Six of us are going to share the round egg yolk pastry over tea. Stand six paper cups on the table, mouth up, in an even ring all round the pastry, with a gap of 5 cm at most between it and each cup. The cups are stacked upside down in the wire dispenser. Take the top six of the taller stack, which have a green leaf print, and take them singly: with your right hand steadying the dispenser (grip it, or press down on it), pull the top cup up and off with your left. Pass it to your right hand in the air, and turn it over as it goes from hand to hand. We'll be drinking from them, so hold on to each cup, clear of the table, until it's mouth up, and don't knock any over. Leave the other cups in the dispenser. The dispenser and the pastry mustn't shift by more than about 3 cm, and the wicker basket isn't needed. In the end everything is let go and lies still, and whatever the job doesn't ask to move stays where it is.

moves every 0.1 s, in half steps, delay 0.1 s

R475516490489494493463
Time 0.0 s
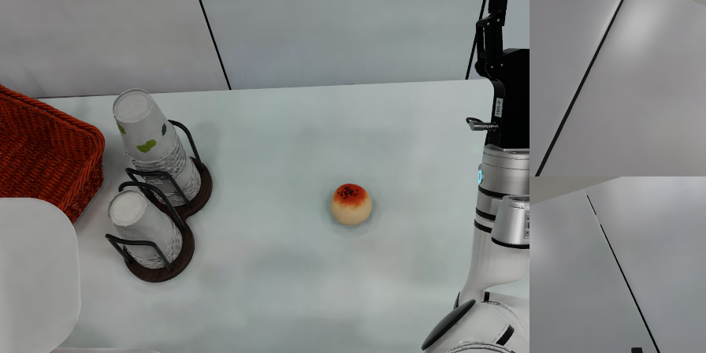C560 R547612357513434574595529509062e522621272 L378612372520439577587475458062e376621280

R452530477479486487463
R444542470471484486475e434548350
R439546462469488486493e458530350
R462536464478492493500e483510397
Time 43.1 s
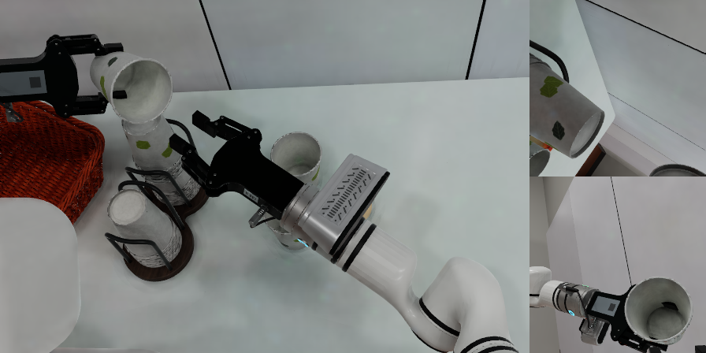C560 R457632343422479559557515581033e535622251 L438629359591534525514421560049e345592289

R510454523505500514500 L500494504467486490490
R494464530503500514500 L500496502490496497490
R485464539503500514500 L502496502
R478460538505500516500
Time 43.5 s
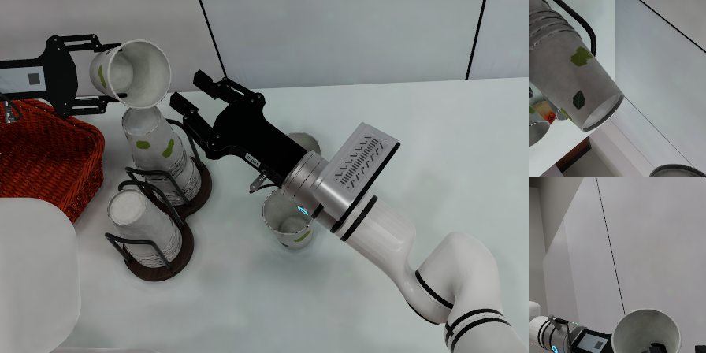C560 R458623350425470559556518581033e532622256 L438628359591534525504434575049e344590290

R482468529505500512500
R489482515502500506500
R487492511
R483500513e498496524
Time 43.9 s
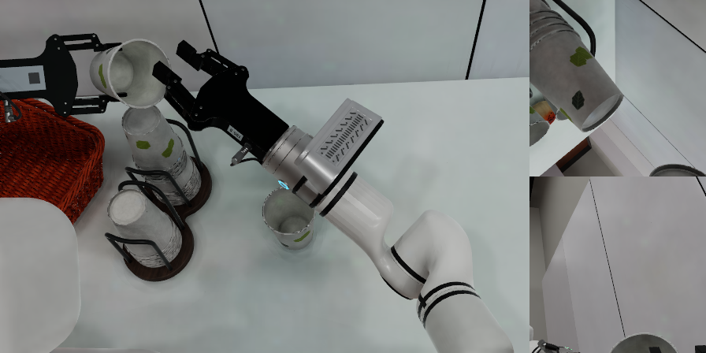C560 R455618355427464558555520581033e528622263 L438628360591534525504434575049e344590290

R481500513e498494526
R487500513
R491500511
R489498509
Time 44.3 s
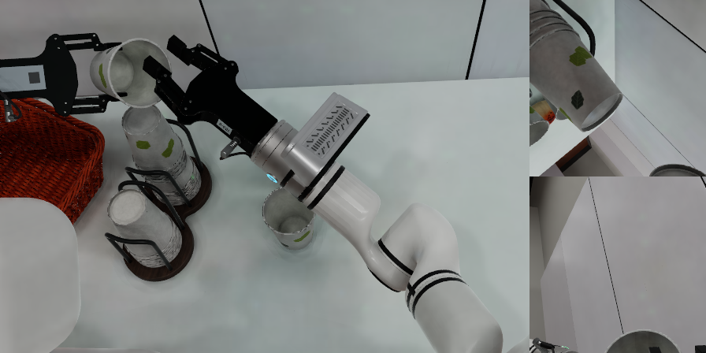C560 R452619357427464558555520581033e527622266 L438628360591534525504434575049e344590290

R491498509
R491500509
R492500507
R496498504
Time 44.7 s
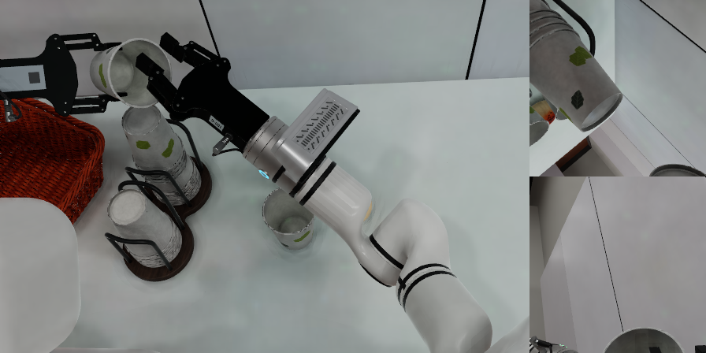C560 R450619359427464558555520581033e526622268 L438628360591534525504434575049e344590290

Re505496510
Re507496508
hold
hold
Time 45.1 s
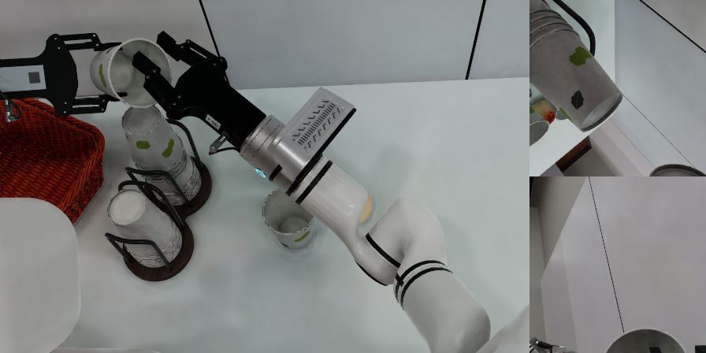C560 R449619359427463558555520581033e526621269 L438628360591534525504434575049e344590290

hold
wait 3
R498500500500500500467
R496498502500500500467
R498498502500500502480
